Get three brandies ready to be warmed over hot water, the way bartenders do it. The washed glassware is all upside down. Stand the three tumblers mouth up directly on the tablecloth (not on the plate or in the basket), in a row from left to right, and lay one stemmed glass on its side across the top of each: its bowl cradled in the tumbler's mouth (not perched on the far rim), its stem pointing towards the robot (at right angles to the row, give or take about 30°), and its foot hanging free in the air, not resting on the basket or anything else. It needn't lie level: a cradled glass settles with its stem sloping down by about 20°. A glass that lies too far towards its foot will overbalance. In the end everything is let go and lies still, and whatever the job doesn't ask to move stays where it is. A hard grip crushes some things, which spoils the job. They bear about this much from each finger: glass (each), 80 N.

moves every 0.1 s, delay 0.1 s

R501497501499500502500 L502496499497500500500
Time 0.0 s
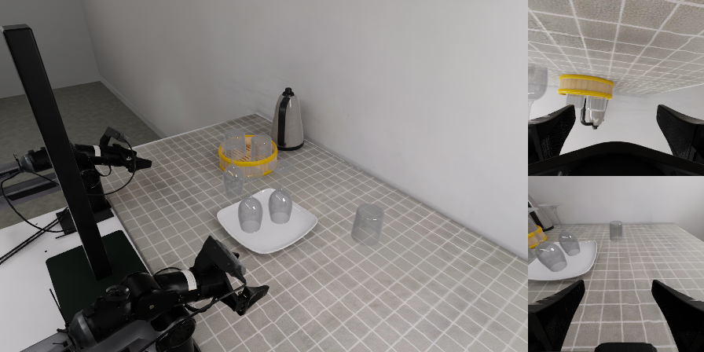C533 R494638377574539555559502419100 L402642501568543559432509573100

R502495501497500503500 L504493497494500501500
R507487505494500507500 L512482494487501500500
R512480509491501509500 L519473491481501499500
R518478514490501510500 L526468491479502498500
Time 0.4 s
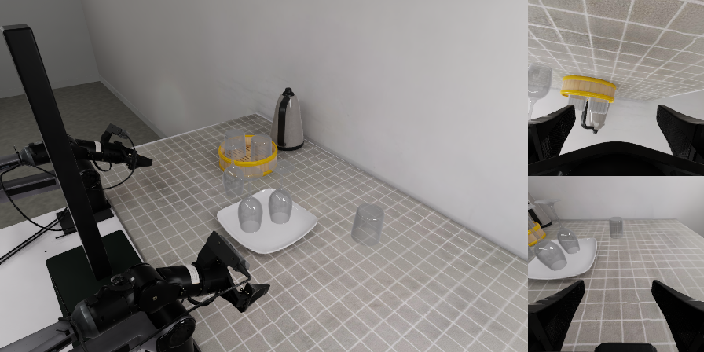C533 R495636378571546553559502419100 L404639500568549554432514572100

R523478517490501510500 L530468490480502497500
R521483515491501508500 L527473491483502497500
R523486516492501507500 L528474490484502497500
R524490517492500508500 L530474490484502497500
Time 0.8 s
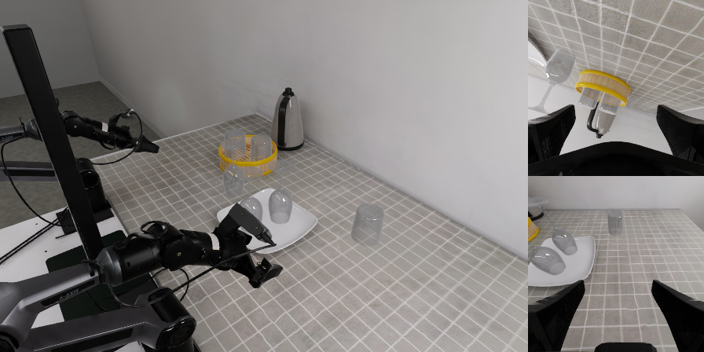C533 R502630383566559547558500419100 L412629497571558541435531569100

R526490519492500509500 L533472492485503497500
R528491521493500508500 L534472493485503497500
R529494522494500507500 L536473491486504497500
R530495521494500507500 L537473491486504497500
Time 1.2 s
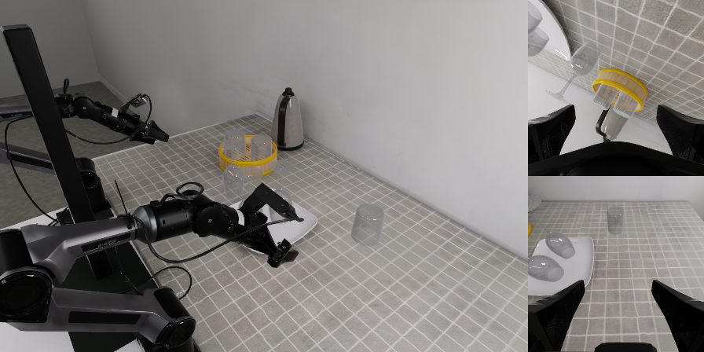C533 R510626390560568542558500419100 L423621495574561529438544565100

R521497514495500505500 L526481494490503498500
R520498514496500504500 L527481493489503497500
R523501516496500504500 L530480492489504497500
R528498520496500504500 L536476492488504496500
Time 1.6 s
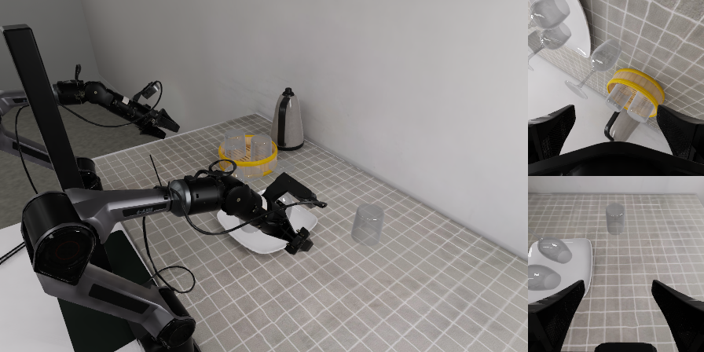C533 R518626396555574538558499419100 L432614493576562519441553561100

R521499515497500503500 L527482494491503497500
R521499515497500503500 L528482493491503497500
R524501516497500503500 L532481492490504497500
R529501520497500503500 L538477491488505496500
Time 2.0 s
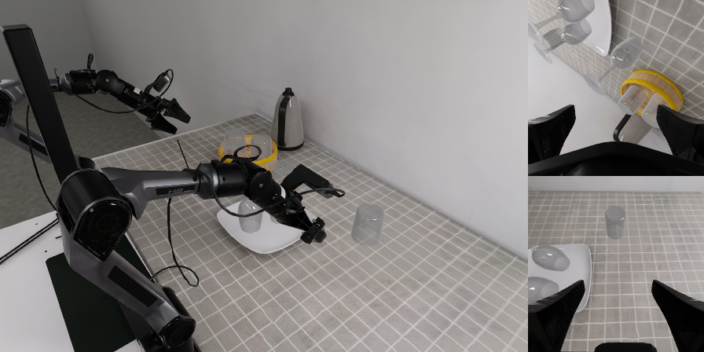C533 R525626402552577536558499419100 L441607491578562510445561556100

R521501514498500502500 L528483493491504497500
R521501514498500502500 L529484492491504497500
R524502516 L533482492490504497500
R529503520498500503500 L539479491488505496500
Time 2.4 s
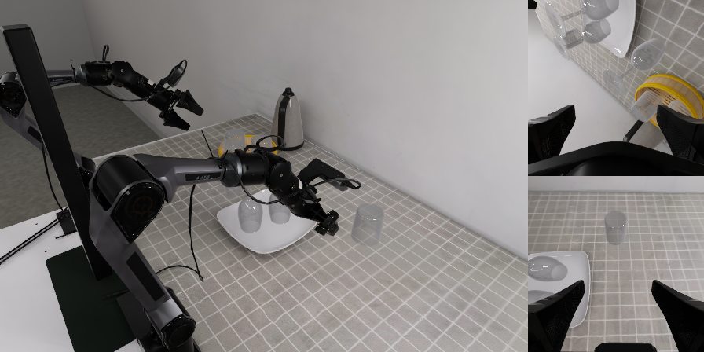C533 R533626407550579534558498419100 L452603490580560501448568551100

R521502514 L529484493491504497500
R521503513 L529485492491504497500
R523504515 L533484492490504497500
R528505519499500501500 L540481491488505496500
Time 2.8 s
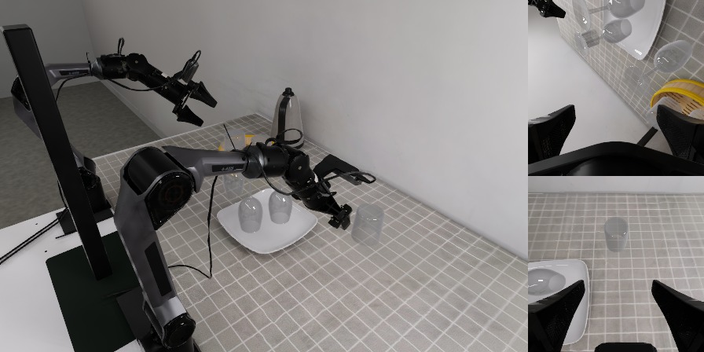C533 R541627413549581533558499419100 L462598489581557492452575545100

R521504514 L529486492491504496500
R521504514 L530486492490504496500
R524505516499499501500 L534486492490504496500
R529506519 L541483491488505495500
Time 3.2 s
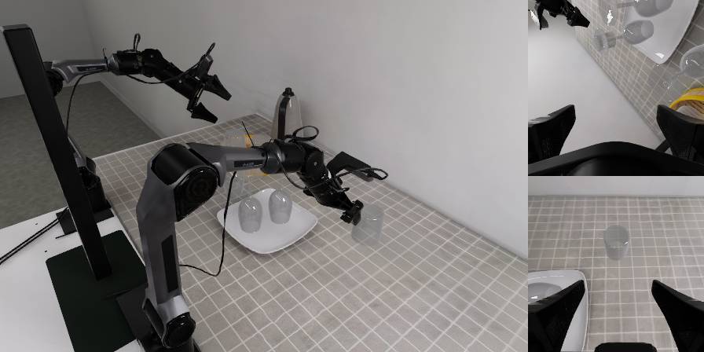C533 R548629419548581533558499419100 L473593488583553484456581538100

R521505513 L530488492491504497500
R521506513 L531489492490505496500
R523507515 L535489492488505496500
R528508519500499501500 L541488492486506495500
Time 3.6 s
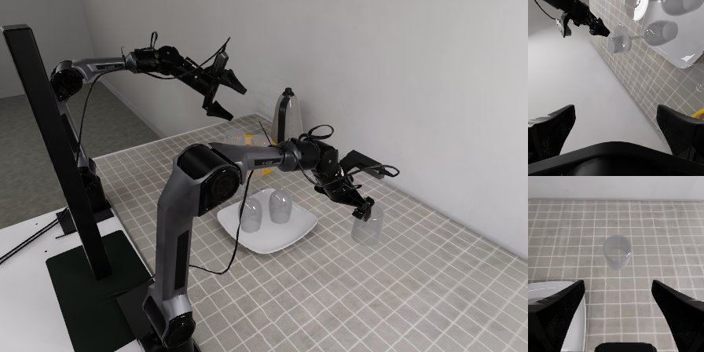C533 R556631425547582533559499419100 L484590487584548475460586530100

R520507513 L530491492490505496500
R518507511 L527493492490505496500
R517506510 L526493492491505496500
R517506510 L526494493491505496500
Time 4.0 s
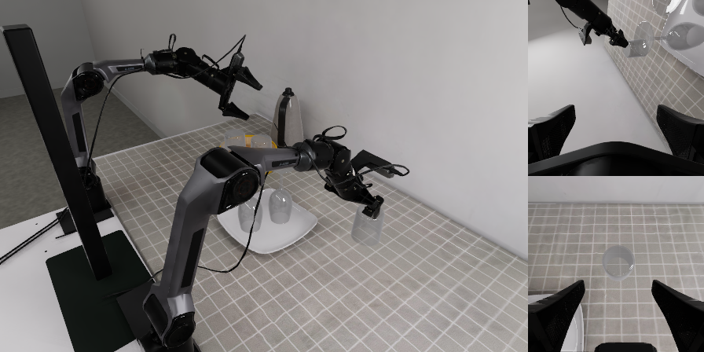C533 R563634430546582533559500419100 L495589486585541467464591521100

R515506508 L523495493492504497500
R512505506 L519495493493504497500
R510503504 L514495493494504498500
R508502503 L511495493495503498500
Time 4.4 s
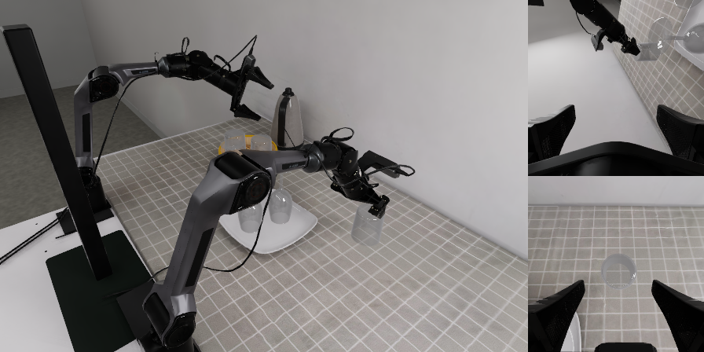C533 R567636433546582533559500419100 L503589486585536462467593515100

R508502502 L509496493495503498500
R507502502500499500500 L509496494495503498500
R507502502 L510496494495503498500
R507502502 L510497494495503498500
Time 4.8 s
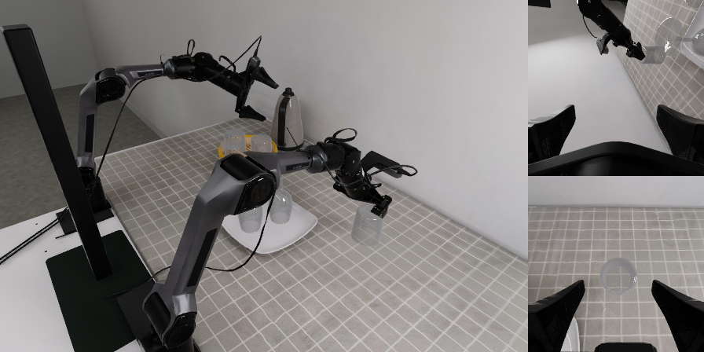C533 R569637435546582534559500420100 L506589485585534459468594511100

R506502502 L507497494496502498500
R504501500 L504496494497502499500
R503500499 L502495494
R502499499 L501495494
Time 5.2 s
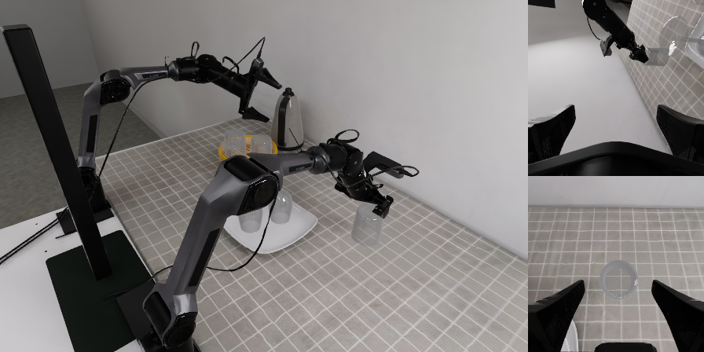C533 R570638435546582534560500420100 L508589485585532457469595508100

R502499499 L501496494
R502499498 L501497495
R502500498 L500497496
L500498497
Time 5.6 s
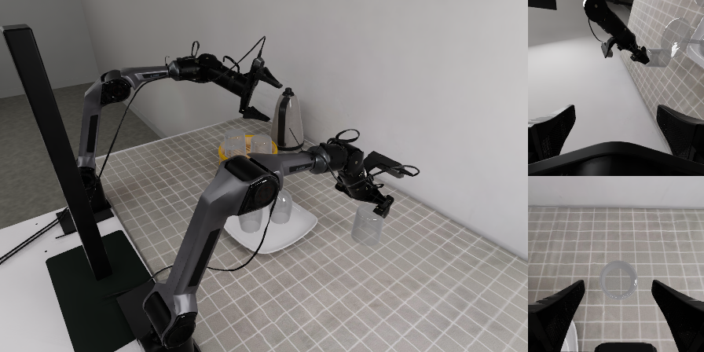C533 R570638435546582534560500420100 L508588484584531456469595508100

hold
hold
hold
hold
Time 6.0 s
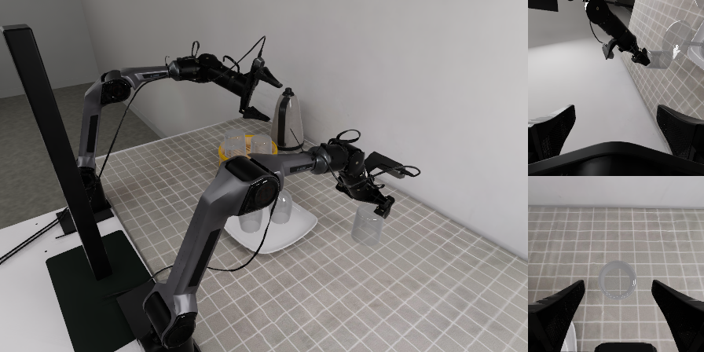C533 R571638435546582534560500420100 L508588484584531456469595508100

hold
R502506502
R504512503
R506518505501500499500
R507519506
R507518505
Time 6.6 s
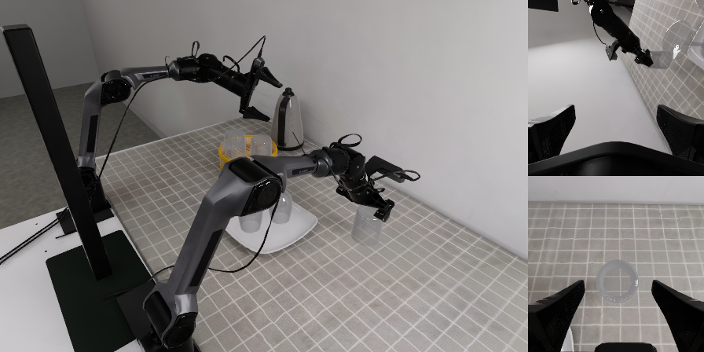C533 R572642436545583533560500420100 L508588484584531456469595508100

R505517504
R504515503
R504512502
R503511502
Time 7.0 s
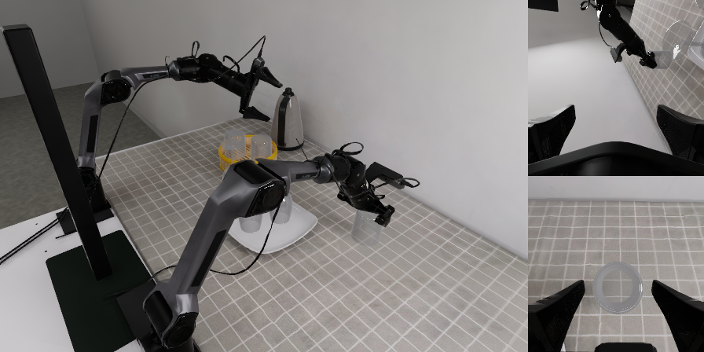C533 R573647437546582534560500420100 L508588484584531456469595508100

R503510502
R503510502
R502508502
R502506501501501499495
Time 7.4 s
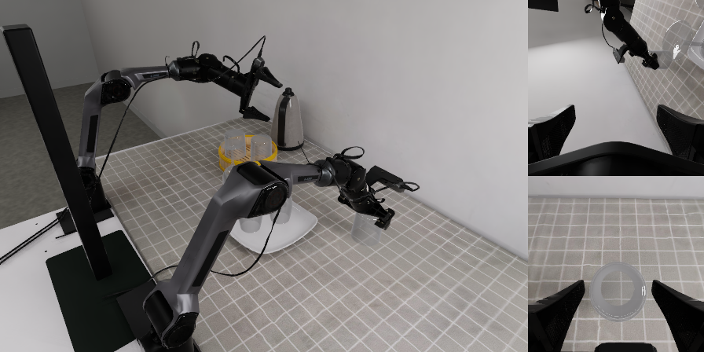C533 R574650437546582534560500420100 L508588484584531456469595508100

R502503501501501499495
R501502501501501499490
R501502501501500500490
R501502501501500500490
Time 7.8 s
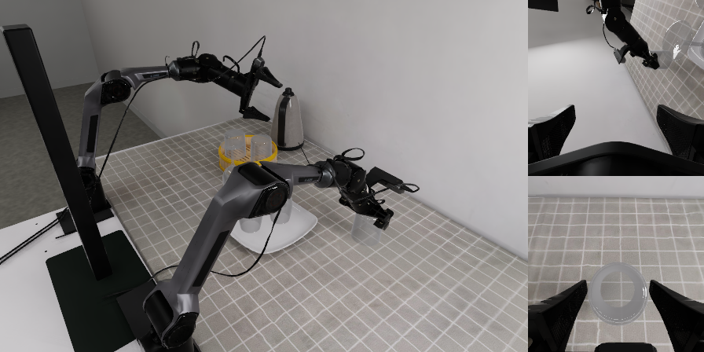C533 R574650438546582534560500420090 L508588484584531456469595508100

R501502500501500499490
R501501500500500499490
R500501500500500499490
R500499500500500500490
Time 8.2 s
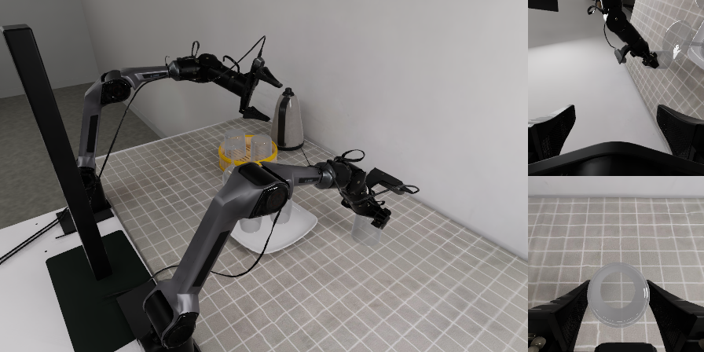C533 R574651438546582535560500420077 L508588484584531456469595508100

R500500500500500500490
R500500500500500500495
R499494500500501500495
R499488500501501500495
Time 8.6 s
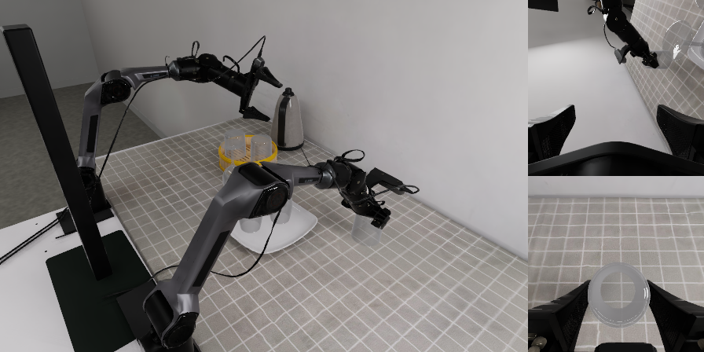C533 R574651438546582535560500420076 L508588484584531456469595508100

R496480502505503503505
R493473504508505506500
R489468507514509509500
R487466510518511510500
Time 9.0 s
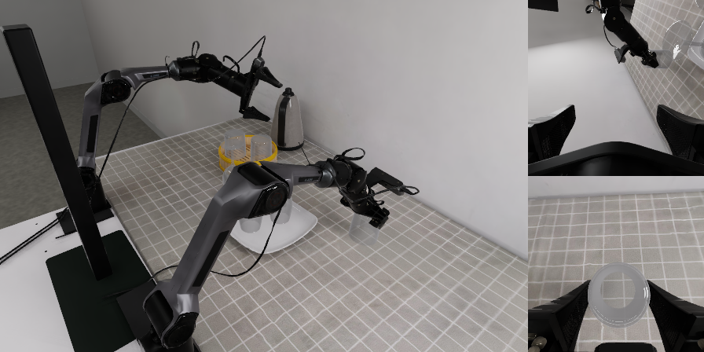C533 R573650438543583536557506418076 L508588484584531456469595508100

R485465512520512510500
R483468512520512512500
R480469512520512513500
R479468513520511513500
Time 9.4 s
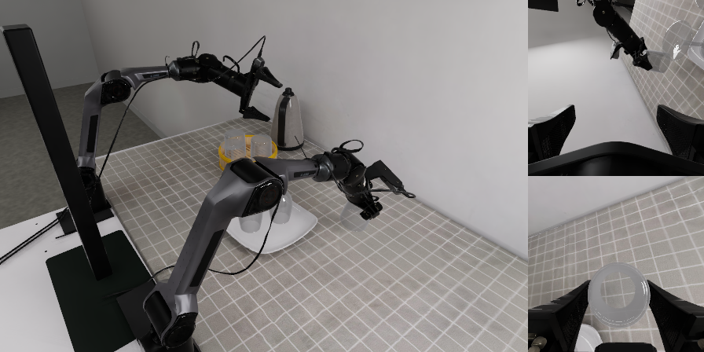C533 R568642441539580546543529414076 L508588484584531456469595508100

R478466513520511513500
R477465514520510513500
R476464516521510514500
R475463517521509514500
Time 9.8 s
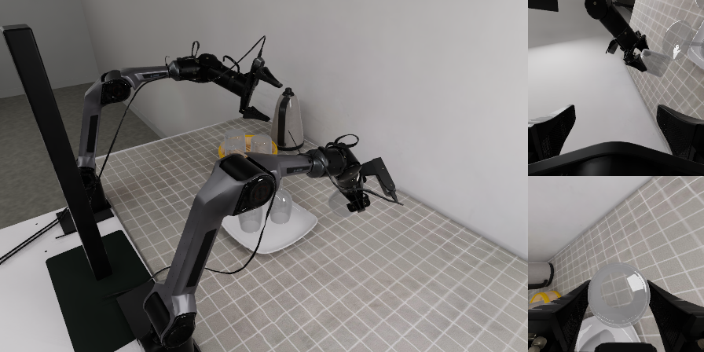C533 R561635445533575557525551418076 L508588484584531456469595508100

R474462518521509514500
R473461518520508514500
R472461519520508515500
R472460519520507515500
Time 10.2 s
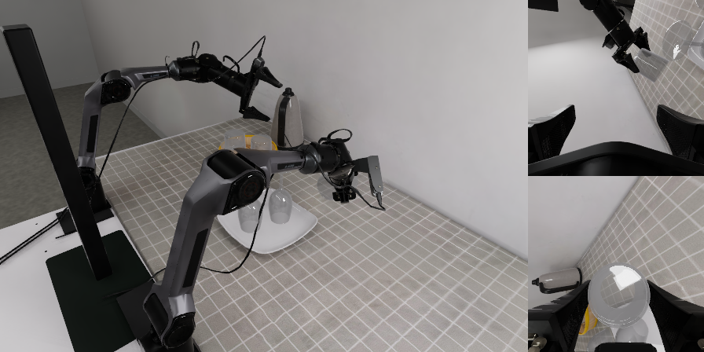C533 R554627449528568568506569428076 L508588484584531456469595508100

R472460519520507516500
R472461518520507516500
R472461518520506517500
R472461517519506517500
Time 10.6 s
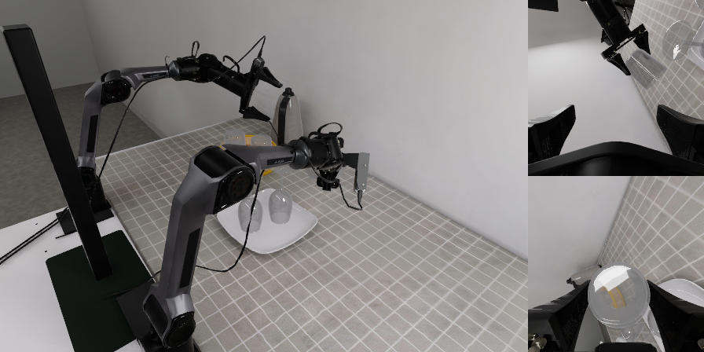C533 R545618455523558578485581443076 L508588484584531456469595508100

R473462517519505518500
R473462516519505518500
R474463515518505519500
R474464514518504519500
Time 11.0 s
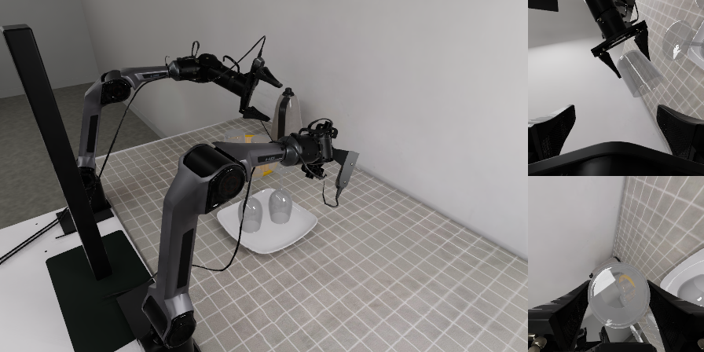C533 R537609460518546587462585463076 L508588484584531456469595508100

R475465513517504519500
R476467513517504520500
R478468512517504520500
R479469511516503520500
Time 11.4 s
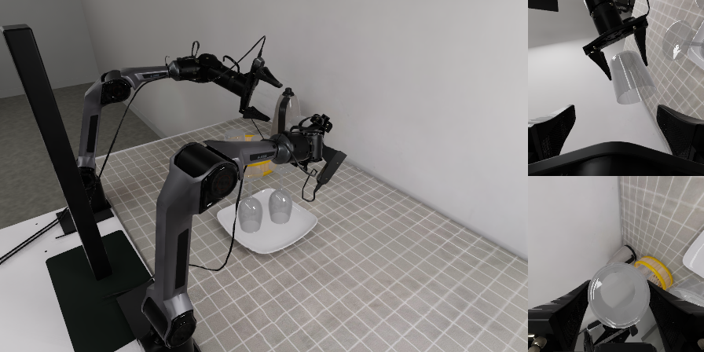C533 R531603464515537592444580477076 L508588484584531456469595508100

R483473508513502517500
R486476506511501513500
R490481503507500507500
R492484502505499503500
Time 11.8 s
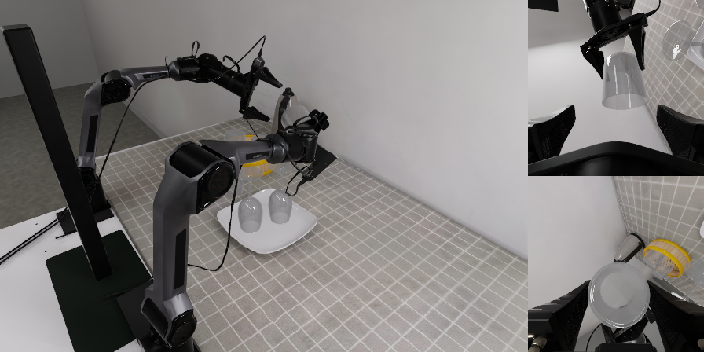C533 R528599466514529595430570489076 L508588484584531456469595508100

R493485501504499501500
R493485501504499500500
R493485501504498500500
R492485502503498500500
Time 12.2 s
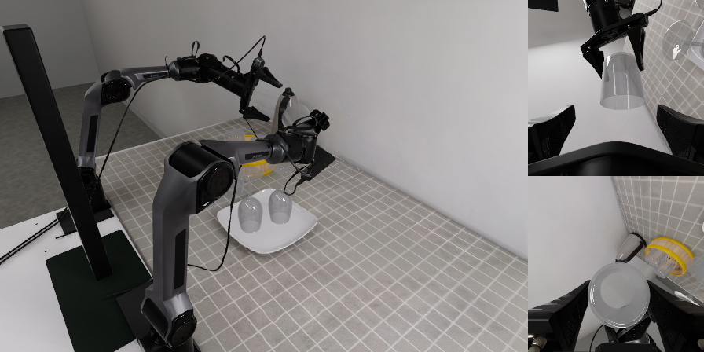C533 R528599466515528595428569491076 L508588484584531456469595508100

R493488502503498499500
R494490502502498499500
R497493501
R498496500
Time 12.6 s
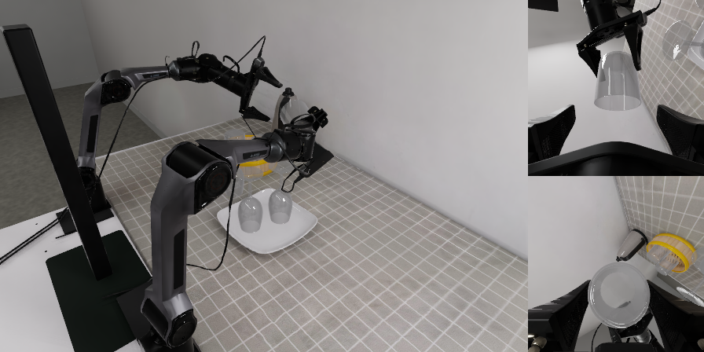C533 R527596467514526595428569491076 L508588484584531456469595508100

R499498500
hold
hold
hold
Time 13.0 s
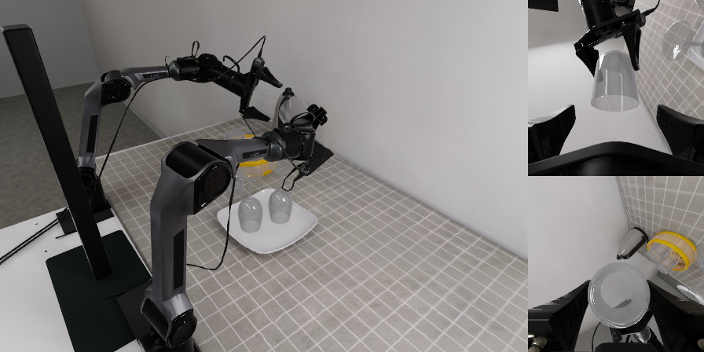C533 R526595467513526596429570491076 L508588484584531456469595508100

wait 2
L505501498
L510503496
L519506491
L525508488
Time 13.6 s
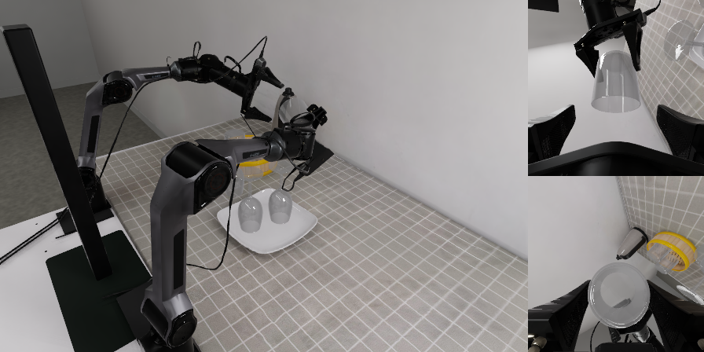C533 R526595467513526596429570491076 L510588483584530455470595508100

L522507491
L519507493
L517506495
L516505495
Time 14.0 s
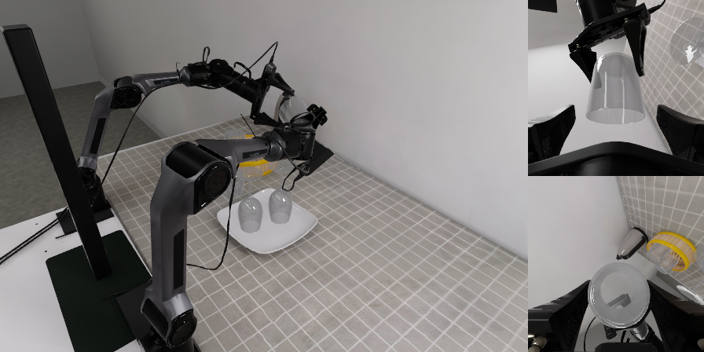C533 R526595467513526596429570491076 L517591479583531454469595507100

L514504496
L511504497
L508502499
L508502499
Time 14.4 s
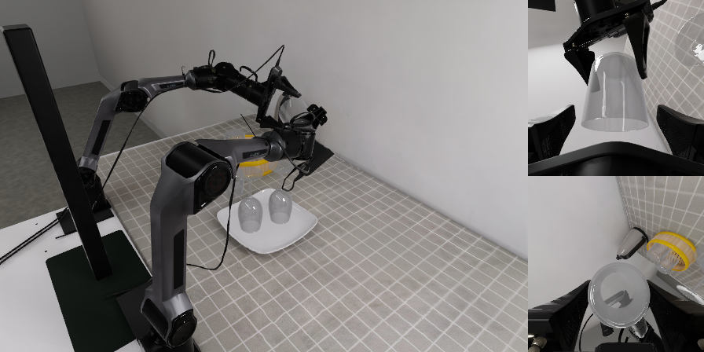C533 R526595467513526596429570491076 L521592477583531454469595507100

L508502498
L509502498
L508502498
L506501500
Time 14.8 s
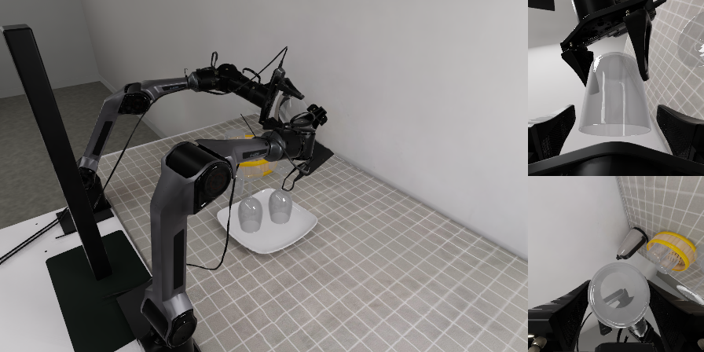C533 R526595467513526596429570491076 L523593475583531454469595507100

L504500501
L503500501501498499495
L502500501501499499495
L502500501502499499490
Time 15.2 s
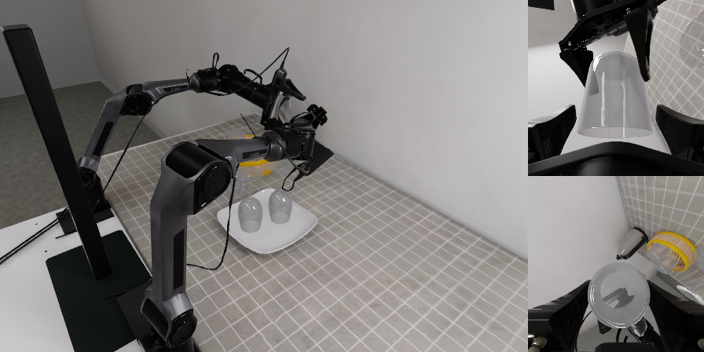C533 R526595467513526596429570491076 L524593475584531455469595507097

L501500501502499499490
L501500501501499500490
L500501501501499500490
L500501501501500500490
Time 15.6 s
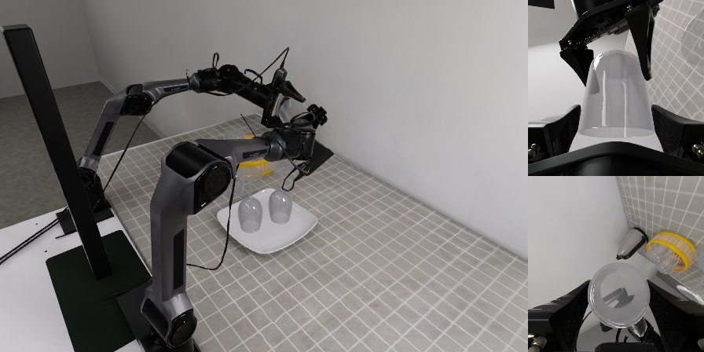C533 R526595467513526596429570491076 L524593475584531455470595508083

L500501500500500500490
L500500500500500500490
L500500500500500500495
L500500500500500500495
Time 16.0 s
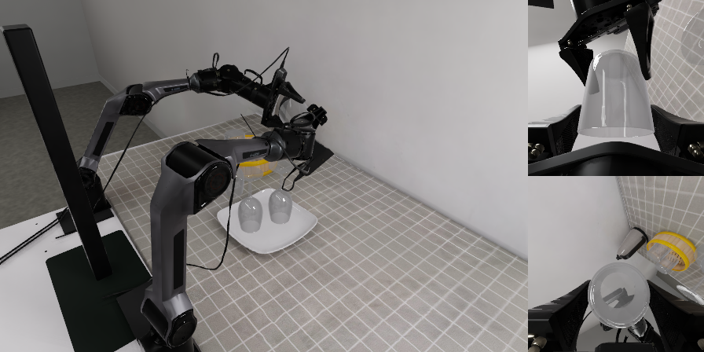C533 R526595467513526596429570491076 L524593475584531456470595508080

L500500500500500500495
L500500500500500500505
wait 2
R500500500500500500524
R500500500500500500524
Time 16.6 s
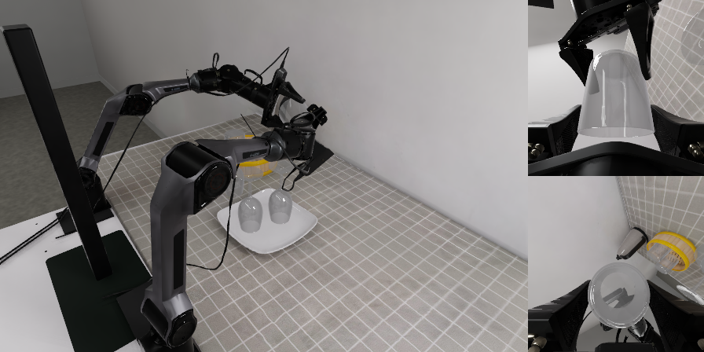C533 R526595467513526596429570491080 L524593475584531456470595508080

R500501500500500501514
R500503500 L499498500
R500503500 L499497500
R500503500 L499496500
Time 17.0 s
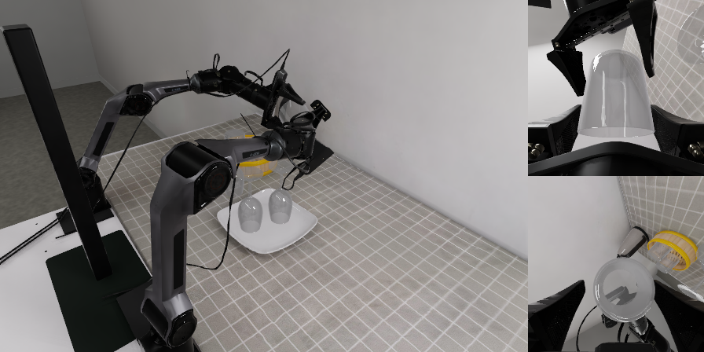C533 R526594467513525596429570491099 L524595476584532456469595509080

R500502497 L498494501
R499501495 L496494501
R498500490 L494493503501500498500
R499499485 L492491505503500498500
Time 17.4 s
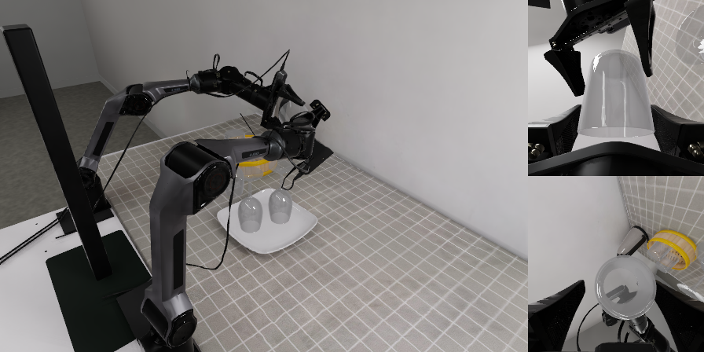C533 R525594467513525596429570491099 L524595475584532455469594509080

R499498479 L494491507510500496500
R499498475 L497492507515501494500
R497498476499500498500 L500497509521502494500
R496499479499499497500 L503502510524502494500
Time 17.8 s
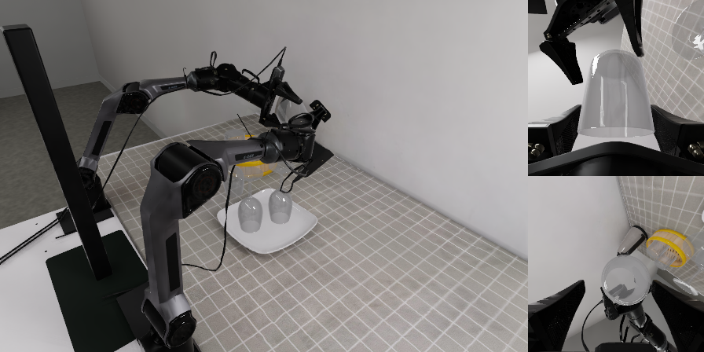C533 R524592460513524596429570492099 L522594476584533457472594519080

R495500487498497494500 L505505511525502495500
R495501493497496493500 L507510510525502496500
R494502501497494491500 L508517508525503497500
R494502506497494489500 L508522508526503498500
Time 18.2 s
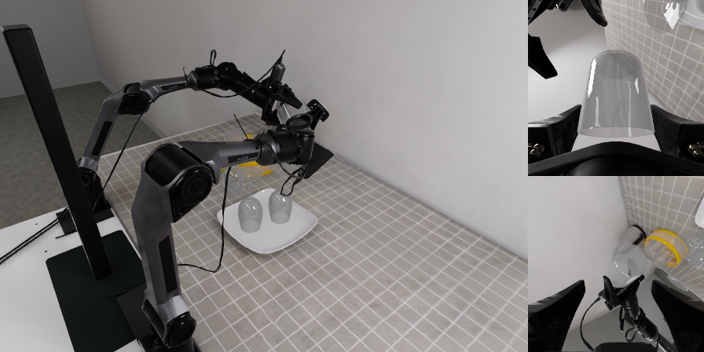C533 R522591457510525596433573488099 L524597479584541465478585547080

R493499511498493488500 L508526508526504499500
R493501514498493488500 L509529510526504500500
R491504516497492488500 L509533510525505501500
R491505517497492488500 L509535510525505502500
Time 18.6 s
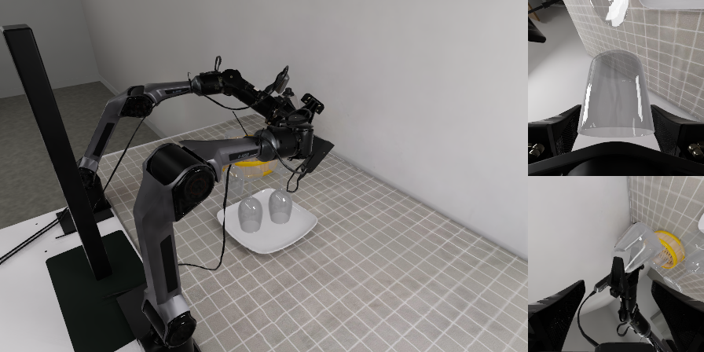C533 R520588459507524597442580484099 L525606481582549471481571567080

R491505517497492488500 L509535510525506502500
R491504517498492489500 L509534510525507502500
R491504517498492489500 L509534510525508502500
R491504517498492488500 L509535510525508502500
